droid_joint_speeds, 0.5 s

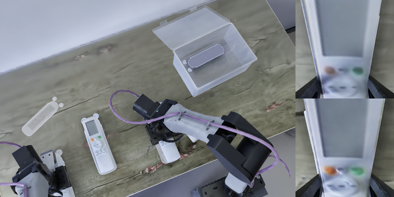R joints 30 103 56 -44 0 30, 247 -89 27, -2 -2 -100, 0 -100 2, 52. L joints 15 91 43 -42 0 15, 224 293 29, -1 1 -100, 1 -100 -1, 51. Camera 72 38 1047, 29 -12 -95, -37 -93 0

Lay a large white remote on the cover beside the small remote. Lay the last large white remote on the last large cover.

[-0.01, -0.06, 0.07, -0.15, 0.00, -0.01, 0.17, -0.01, -0.10, 0.15, -0.25, 0.00, 0.04, 0.17]
